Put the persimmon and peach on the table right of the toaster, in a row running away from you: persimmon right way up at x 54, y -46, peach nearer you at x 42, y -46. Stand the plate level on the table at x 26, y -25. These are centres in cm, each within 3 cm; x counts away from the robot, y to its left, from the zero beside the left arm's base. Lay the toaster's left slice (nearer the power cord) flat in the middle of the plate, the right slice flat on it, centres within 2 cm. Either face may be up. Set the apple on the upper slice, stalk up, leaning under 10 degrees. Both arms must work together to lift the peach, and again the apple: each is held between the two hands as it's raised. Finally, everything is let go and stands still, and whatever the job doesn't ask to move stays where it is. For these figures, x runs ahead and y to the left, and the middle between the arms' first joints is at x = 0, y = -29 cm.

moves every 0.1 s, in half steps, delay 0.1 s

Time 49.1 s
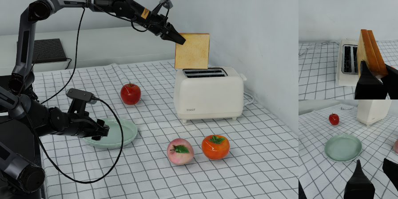C525 R465645520543548577587501451046 L525606594584554499511481402024

L416528459430490492500
L416534459429486494500
L415542461429482496500
L412546456430482498500
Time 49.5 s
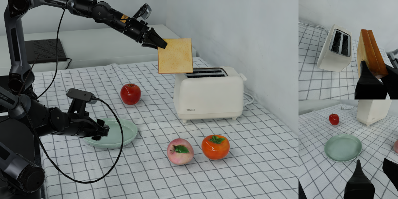C525 R465645520543548577587501451046 L510609587587546484514445418024

L410554456430482500500
L408562455431484503500
L406574457430484506500
L404584456431486509500
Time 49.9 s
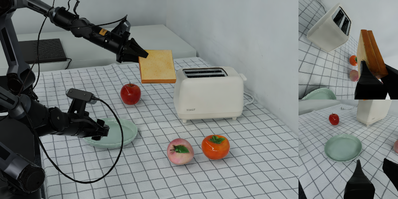C525 R465645520543548577587501451046 L494617579590538477521418446024

L402592456439486513500
L402598458446486515500
L404604463460486518500
L408608465470486521500
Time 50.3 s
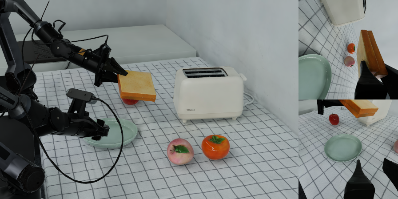C525 R465645520543548577587501451046 L478631570589535471529407478024

L414608471484488523500
L420612475496488524500
L447582488502492517500
L471548501504494509500
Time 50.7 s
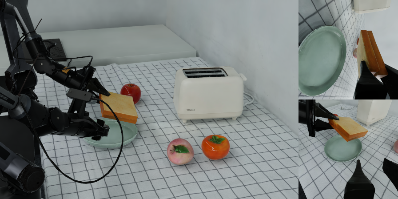C525 R465645520543548577587501451046 L464646563587541472540409490024

L488524507503498505500
L490520506
L490522506505500505500
L490522506505502505500
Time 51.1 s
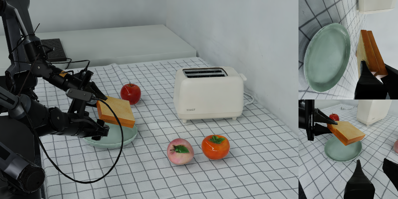C525 R465645520543548577587501451046 L463648563587542474541409492024

L493518502505502503500
L496512501
L498506499
hold
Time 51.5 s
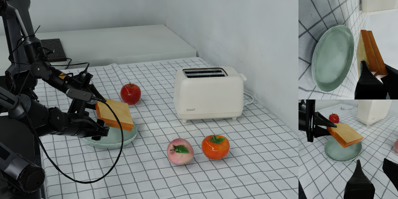C525 R465645520543548577587501451046 L462650564586544475543410490024

hold
hold
L499516498
L499534496
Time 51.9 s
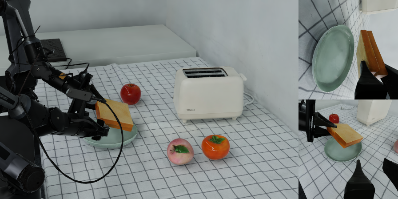C525 R465645520543548577587501451046 L462651564586544475542410489024

L499538496
L501534496
L501518498
L501506498
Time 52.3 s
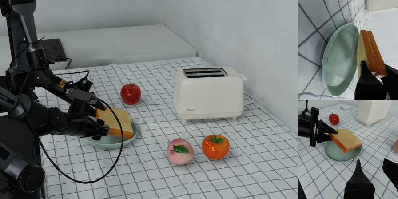C525 R465645520543548577587501451046 L462657563586544475543410489024

L504508499499500504514
L506514500502500509506
L509522498503498511529
L509524496503498513527
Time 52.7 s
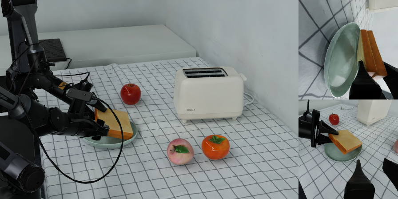C525 R465645520543548577587501451046 L462658563585546475544411488038

L509516496502500509516
L507508498500500506500
L489504501502500507500
L474502506501500511500
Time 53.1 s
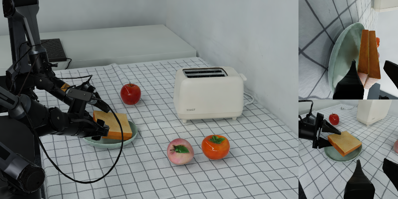C525 R465645520543548577587501451046 L462661563583549475548413487059

L462502511503498513500
L455506515504498516500
L450508518504498516500
L450508518504500516500
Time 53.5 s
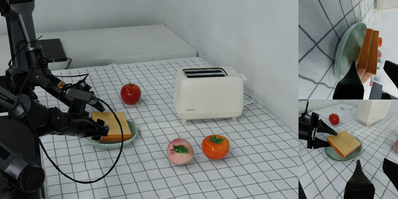C525 R465645520543548577587501451046 L457660564581554476552416486059

L450508518504500516500
L448508515504500516500
L464508511503500513500
L478508507501500511500
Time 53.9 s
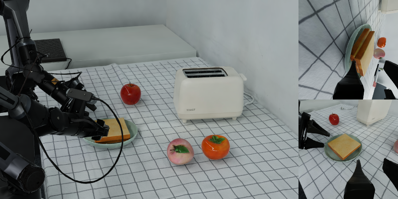C525 R465645520543548577587501451046 L450660567578558478557419485059

L487506501500502506500
L490506497
L492506498
L494504498
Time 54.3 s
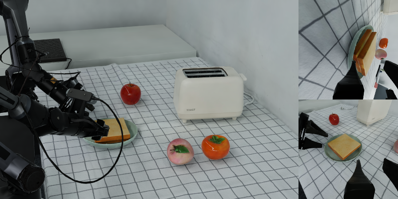C525 R465645520543548577587501451046 L449661568577560479558420485059

L494504498
L496502499
hold
hold
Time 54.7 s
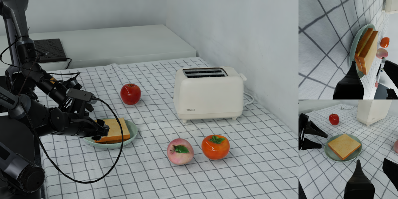C525 R465645520543548577587501451047 L448661567576561478559421484059

hold
R508506539495490505500 L483478508
R518512581491480510500 L466456512
R525512618493472513500 L478450544515512491500
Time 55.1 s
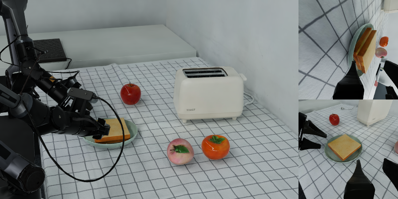C525 R466645523541549577588501452047 L446659567576560477558420484059

R527514635495470513500 L499452574527522482500
R526520639497468512500 L522464589545528479500
R527518640502468509500 L531478587555530479500
R526520639504468507500 L534486577562530485500
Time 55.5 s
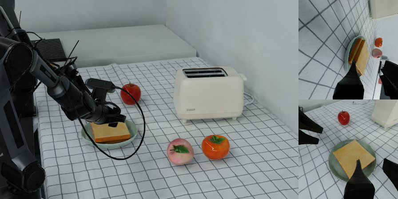C525 R472649545524554580594507467047 L447652580579558479550420468059

R524518639507468506500 L533488571563532490500
R524518639510468503500 L532490568563532496500
R524518639512470501500 L537486565563532498500
R524518639513468499500 L539486564562536502500
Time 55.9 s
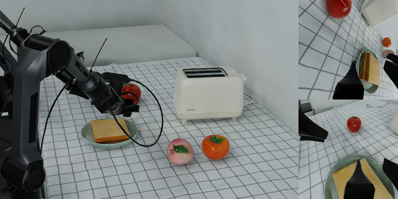C525 R477652569508551586598510484047 L451651594579560487540434436059

R524518637513468497500 L538490568559538505500
R525518635516468494500 L538496568555542510500
R523518634517468492500 L539498566551546511500
R522516628518470488500 L537500563544550514500
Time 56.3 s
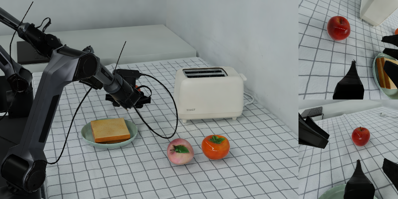C525 R482655592494543590600508503047 L456650606574567493526462411059

R520516621518470486500 L533502562542554515500
R511512577511480490500 L530506558537558518500
R501508535505490497500 L528508557533558517500
R497504510 L527510555528558518500
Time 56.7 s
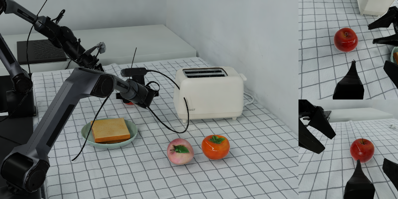C525 R486657610483535592598501518047 L462651617564576489501485401059

R497500503 L525510554526560517500
L524510552525560517500
L522512551525562517500
L520514551523562516500
